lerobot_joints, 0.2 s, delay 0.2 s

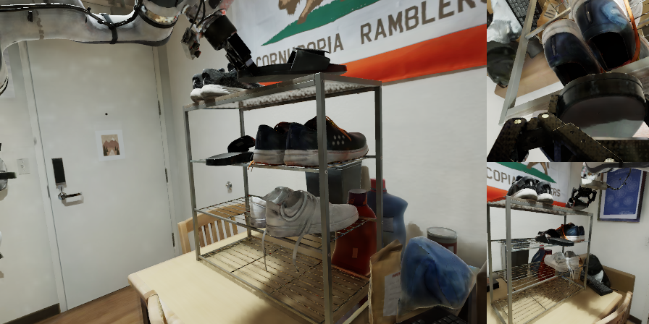R joints -24 -1 18 -77 -18 106 30, 621 -141 658, 45 -36 -82, 62 79 -1, 81. Camera 84 -655 524, 68 73 -12, 73 -68 -7
{"j1.pos": -23.8, "j2.pos": -1.3, "j3.pos": 17.6, "j4.pos": -77.0, "j5.pos": -18.4, "j6.pos": 105.7, "j7.pos": 30.3, "grip.pos": 92}

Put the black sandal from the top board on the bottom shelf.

{"j1.pos": -24.1, "j2.pos": -2.0, "j3.pos": 17.2, "j4.pos": -73.1, "j5.pos": -16.4, "j6.pos": 102.4, "j7.pos": 26.8, "grip.pos": 47}
